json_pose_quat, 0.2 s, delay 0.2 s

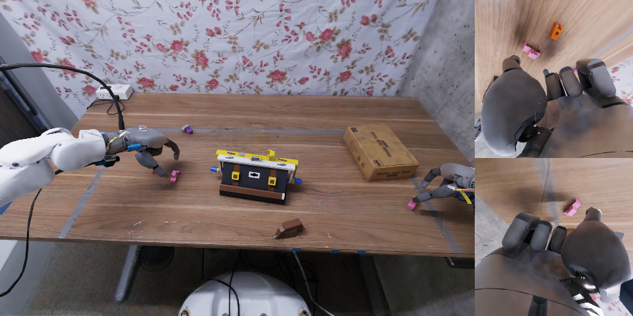R 426 -481 63, 10 16 -98, -69 72 5, 60, tips -47 -126 238, -46 -199 239, -13 -138 139, 5 -143 129, 24 -149 124. L 526 243 65, 0 -16 -99, 98 -19 3, 60, tips -64 133 227, -63 204 227, -25 148 130, -6 153 123, 13 163 111. Camera 39 18 617, 69 2 -73, 1 -100 -1
{"right": {"position": [0.426, -0.481, 0.063], "rotation": [0.075, -0.368, 0.925, 0.055], "gripper": 0.060, "thumb": [-0.047, -0.126, 0.238], "index": [-0.046, -0.199, 0.239], "middle": [-0.013, -0.138, 0.139], "ring": [0.005, -0.143, 0.129], "little": [0.024, -0.149, 0.124]}, "left": {"position": [0.526, 0.243, 0.065], "rotation": [0.063, 0.770, 0.633, -0.053], "gripper": 0.060, "thumb": [-0.064, 0.133, 0.227], "index": [-0.063, 0.204, 0.227], "middle": [-0.025, 0.148, 0.130], "ring": [-0.006, 0.153, 0.123], "little": [0.013, 0.163, 0.111]}}

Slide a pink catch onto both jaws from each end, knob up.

{"right": {"position": [0.422, -0.493, 0.056], "rotation": [0.082, -0.369, 0.925, 0.039], "gripper": 0.063, "ring": [0.005, -0.144, 0.129]}, "left": {"position": [0.529, 0.247, 0.059], "rotation": [0.056, 0.761, 0.643, -0.065], "gripper": 0.063}}
